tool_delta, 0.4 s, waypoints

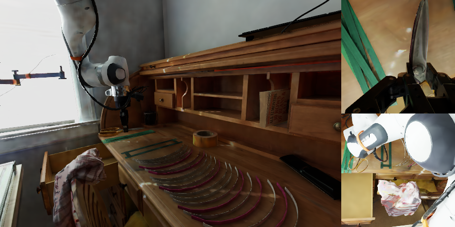R -234 238 805, 1 100 2, 18 2 -98, 25. Camera 316, -1 20 98, 100 4 0

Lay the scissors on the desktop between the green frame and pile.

R563486510499498454475
